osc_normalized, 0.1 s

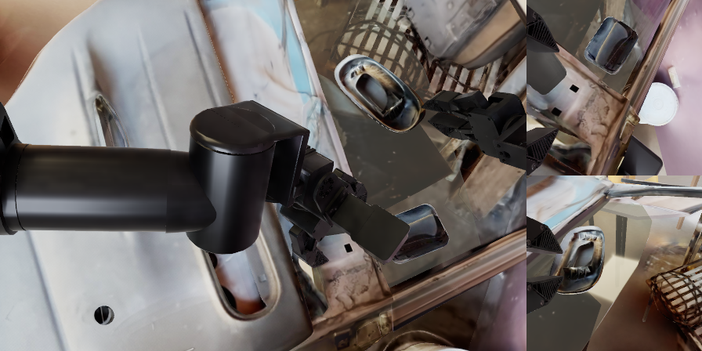R 479 -368 182, 63 26 -73, -63 -38 -68, 26. L 300 -150 195, -13 -33 -94, -65 74 -17, 85. Camera 156 -4 889, 35 -7 -94, -19 -98 0

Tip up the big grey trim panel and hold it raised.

[0.000, 0.000, 0.000, 0.000, 0.000, 0.000, 0.50, 0.007, 0.079, -0.005, 0.055, -0.038, -0.093, -0.63]
